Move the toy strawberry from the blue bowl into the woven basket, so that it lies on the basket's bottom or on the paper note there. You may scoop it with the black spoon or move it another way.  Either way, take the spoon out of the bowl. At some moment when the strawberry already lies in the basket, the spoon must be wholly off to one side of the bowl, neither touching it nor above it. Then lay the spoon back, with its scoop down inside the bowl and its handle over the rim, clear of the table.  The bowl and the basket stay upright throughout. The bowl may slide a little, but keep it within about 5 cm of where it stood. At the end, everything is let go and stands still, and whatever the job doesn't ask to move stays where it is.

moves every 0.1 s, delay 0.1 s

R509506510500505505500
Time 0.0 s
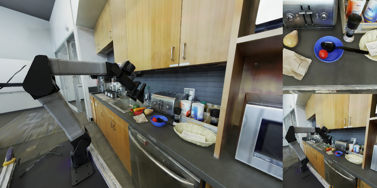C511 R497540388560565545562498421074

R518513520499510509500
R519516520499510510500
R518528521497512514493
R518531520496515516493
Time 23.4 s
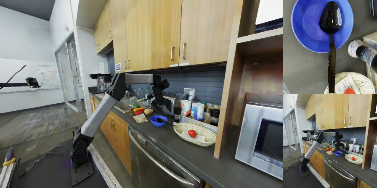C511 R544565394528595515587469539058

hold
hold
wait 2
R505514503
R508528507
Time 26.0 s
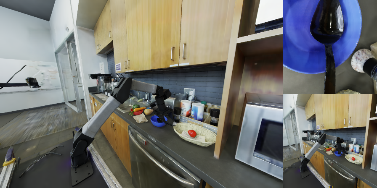C511 R550585398529594515586467538058

R501516501
R501505501
R502497502
R502496502
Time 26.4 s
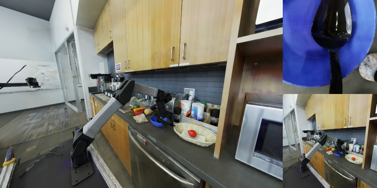C511 R550590398527595514587469538058

R501496501
R501497501
R501497501
R501497501
R501497501
R501497501
R501497501
R501497501
R501497501
R501497501
R501497501
R500497501
R500498500
hold
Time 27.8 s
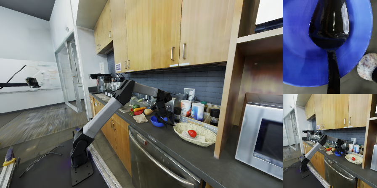C511 R551590398528595515587469537058

hold
R500499500500500500460
R500498500500500500460
R500499500500500500460
R500499500500500500479
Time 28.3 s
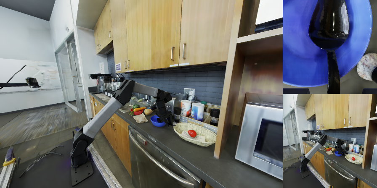C511 R551589398528595515587468537017

R499499500499500501484
R499499500499500501484
R499500499499500501484
R492492494
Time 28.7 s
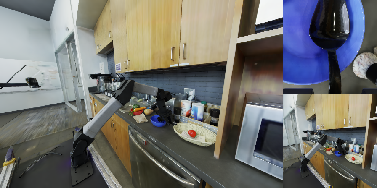C511 R552587399530594516587466537017

R486480490498500503490
R481461486
R479441484
R483429475
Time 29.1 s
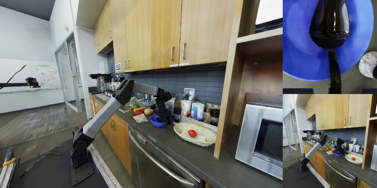C511 R547585396524596512588473538017

R488425466502499496490
R497442456502499496490
R502462449
R501483452
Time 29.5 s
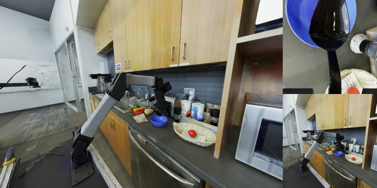C511 R548566385531594515587466535017

R498495455499497503490
R496497462499496503490
R497492468500495502490
R497486476501495500490
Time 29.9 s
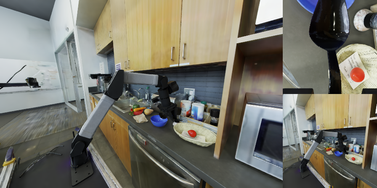C511 R550568371527595512589470535017

R496484480501496499490
R495485484501496499490
R494486485501496499490
R494489486501497500490
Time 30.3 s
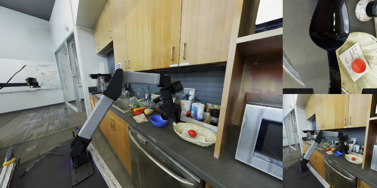C511 R551566366528595513588469536017

R493490486
R494490488
R494490489
R494489489
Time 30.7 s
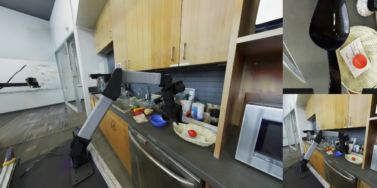C511 R552566362527595513588470536017

R494489490
R493489493
R493489496
R492489498
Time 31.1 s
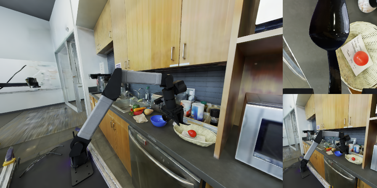C511 R552566360527595513588470536017

R492488498
R492489498
R494490498
R496494498
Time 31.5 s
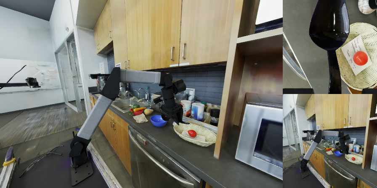C511 R551563360528595515588469537017

R498500498
R499505499
R499505499
R500503500
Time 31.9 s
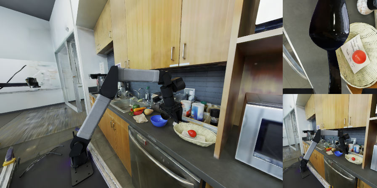C511 R550562360528595515587469537017

R501503500
R501503500
R501503500
R501503500
R501503500
R501503500
R501503500
R501502500
R501502500
R501502500
R501502500
R501502500
R501502500
R501502500
R498505515
R494507529
R494507531
R492508541
R492510544
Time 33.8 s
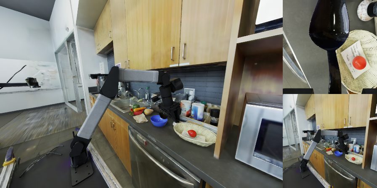C511 R548563367526595516587470539017

R494511543499502498490
R496512543499503497490
R499511544499504496490
R501511542499504496490
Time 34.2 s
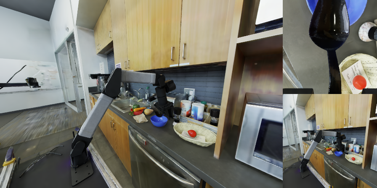C511 R543567380523596516587472540017

R507517538499504495490
R514520535500504493490
R518521531501504492490
R521520524502504492490
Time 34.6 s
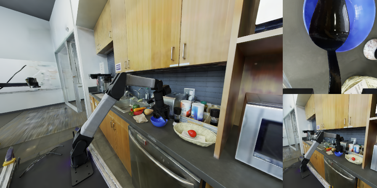C511 R542577390520597514588476540017

R522516520502503492490
R522510517502503491490
R520506516502502491490
R519503515502502491490
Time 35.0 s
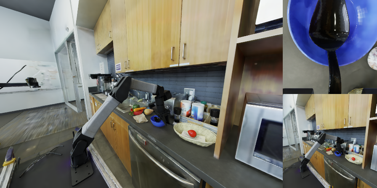C511 R545586392520597513589476539017

R517501515502501492490
R515501514502501492490
R514501514501501493490
R514501514501501493490
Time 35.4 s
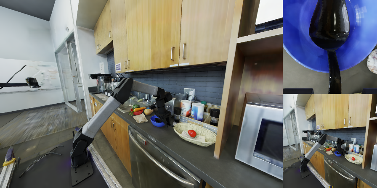C511 R547588394522597514589474538017

R513502513501501493490
R512501513501501493490
R511497512501501493490
R509498511501501494490
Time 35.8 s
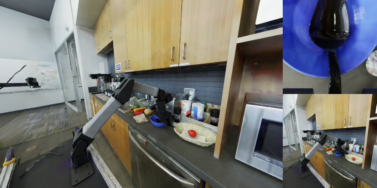C511 R548590394523596514588473538017

R508498511501501494490
R508498510500501494490
R507498510500501495490
R507498510500501495490
